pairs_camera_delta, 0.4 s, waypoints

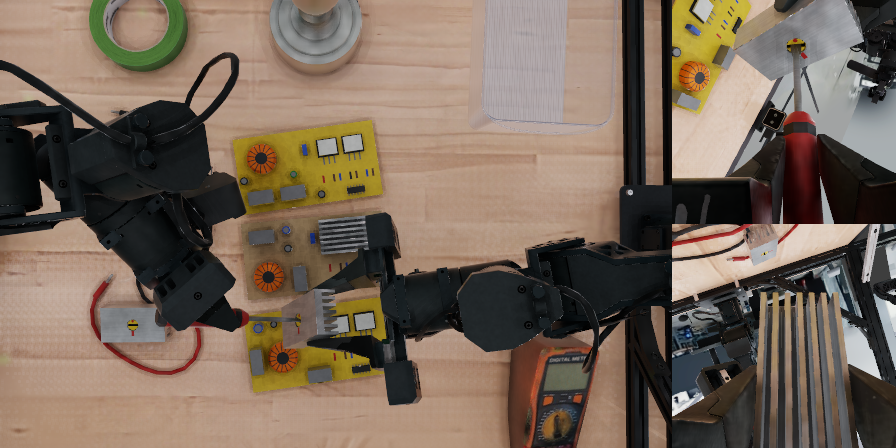R -18 94 532, -96 18 20, 9 93 -36, 44. L -105 85 494, 50 71 49, 46 27 -85, 17. Camera 704, 4 -3 -100

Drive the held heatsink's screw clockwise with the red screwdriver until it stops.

R: position x=+0 y=+0 z=+0 grip=-44 | L: position x=+1 y=+1 z=-1 rotation rx=+16.4 ry=+1.4 rz=+8.9 grip=-17
